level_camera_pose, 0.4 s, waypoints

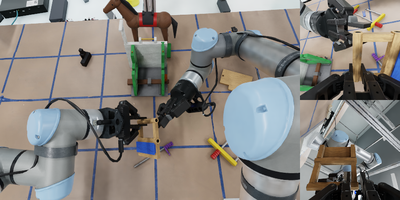R 4 566 173, -55 -20 -81, 59 -78 -21, 21. L -57 603 190, 63 73 25, 5 29 -96, 16. Camera 791, -5 91 40, 100 5 0
R501642293445480419559422479021 L486651297563573525505529404016

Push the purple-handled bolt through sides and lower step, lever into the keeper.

R505646298439480423548413485022 L486651298563574525504529404000
